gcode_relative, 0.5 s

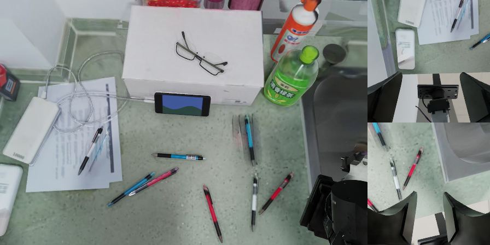R 261 -281 184, 59 -19 -78, -21 -97 8, 39. L 271 355 310, 47 0 -88, 1 -100 0, 87. Camera 220 -15 760, 31 2 -95, 8 -100 0

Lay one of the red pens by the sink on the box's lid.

T1 G91 G1 X2.1 Y32.1 Z-62.7 A-2.4 B-8.3 C-9.4 S38.3
